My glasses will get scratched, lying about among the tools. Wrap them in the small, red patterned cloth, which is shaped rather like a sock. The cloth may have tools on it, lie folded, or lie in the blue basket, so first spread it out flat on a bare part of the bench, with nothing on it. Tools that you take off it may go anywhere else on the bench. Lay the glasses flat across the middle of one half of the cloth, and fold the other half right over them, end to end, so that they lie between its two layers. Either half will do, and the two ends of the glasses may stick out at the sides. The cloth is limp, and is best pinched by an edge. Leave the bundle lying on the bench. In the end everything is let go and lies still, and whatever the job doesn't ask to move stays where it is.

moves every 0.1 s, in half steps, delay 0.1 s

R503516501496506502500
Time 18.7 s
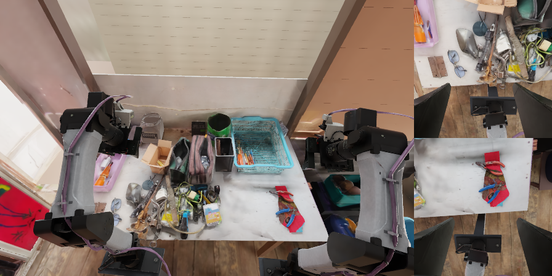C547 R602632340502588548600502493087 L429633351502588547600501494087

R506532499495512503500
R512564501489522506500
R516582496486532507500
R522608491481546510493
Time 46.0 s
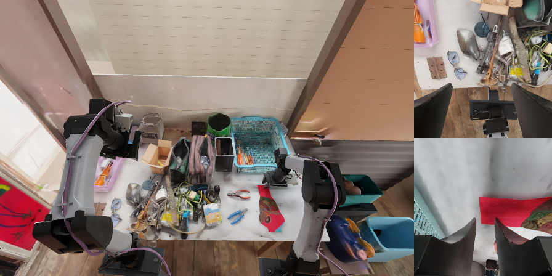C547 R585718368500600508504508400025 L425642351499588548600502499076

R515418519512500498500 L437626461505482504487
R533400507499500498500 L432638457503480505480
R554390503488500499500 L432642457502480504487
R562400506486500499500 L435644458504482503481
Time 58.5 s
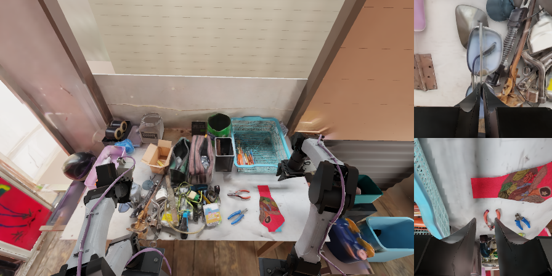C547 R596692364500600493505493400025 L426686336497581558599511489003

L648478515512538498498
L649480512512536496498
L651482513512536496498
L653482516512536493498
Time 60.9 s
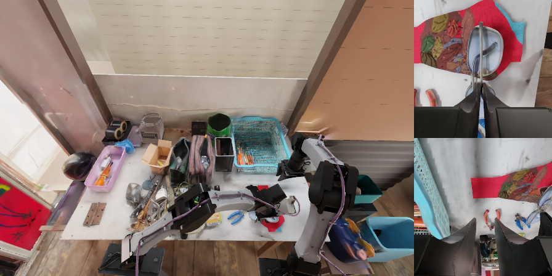C547 R596692364500600493505493400025 L578712325554584506501507400003

L569488502502498487498
L553492502502498490498
L541490501502498490498
L536490499502500490498
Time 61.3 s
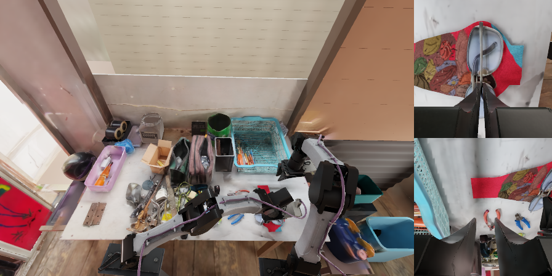C547 R596692364500600493505493400025 L583716325553584506501506400003

L529488498502500490498
L526486498502500490498
L523486497502500490498
L523486497502500490498
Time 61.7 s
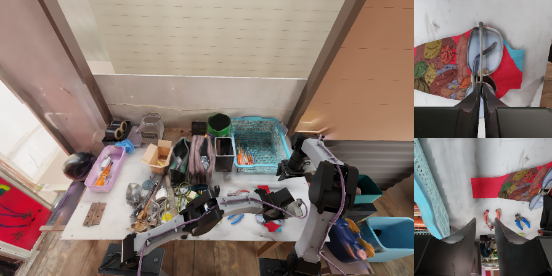C547 R596692364500600493505493400025 L584717325553584506501506400003

L523488497503500492498
L523488497503500492498
L521486498501500493498
L520486499501500493498
L515488499
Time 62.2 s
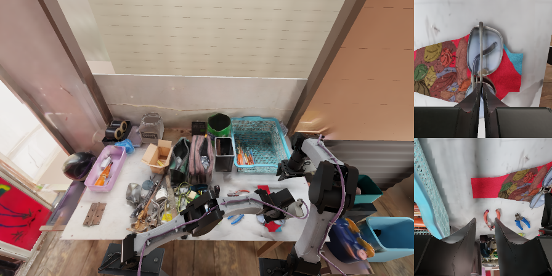C547 R596692364500600493505493400025 L585717325555583506502507400003

L510488502
L505488502
L505488502
L504488503
L504490503
L504490503
L504490503
L504490503
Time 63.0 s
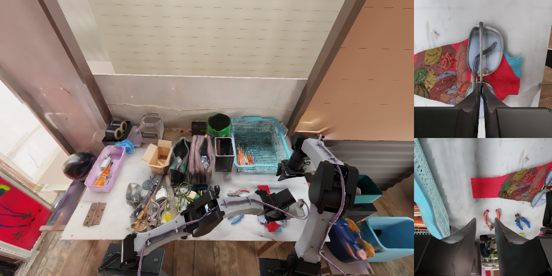C547 R596692364500600493505493400025 L586716325556583507502507400003

L501492502
L501494502
L501496502
L501494502
L501496502
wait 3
L498496501500500500514
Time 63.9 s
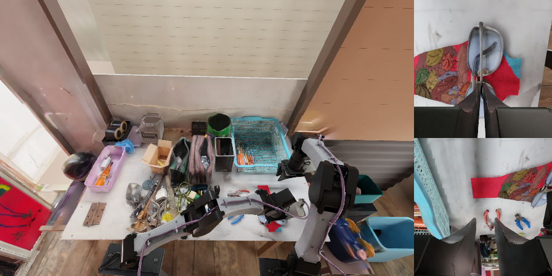C547 R596692364500600493505493400025 L587716325556582507502507400003

L498496501500500500511
L500498500500500500508
L500498500
L500496500
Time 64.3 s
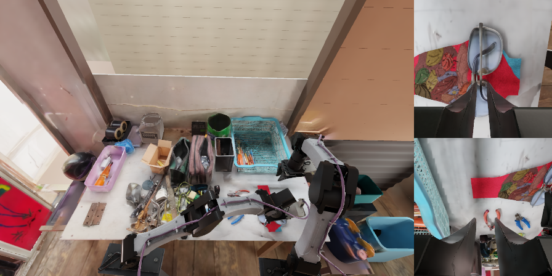C547 R596692364500600493505493400025 L587716325556582507502507400014

hold
L501484502501500497500
L504470503502500495500
R495514503503500501500 L509434504503500489500
R487528505504500500500 L516398505507500483500
R469560505510500502500 L472370508505502470508
R452582503514500501500 L427362507500504462508
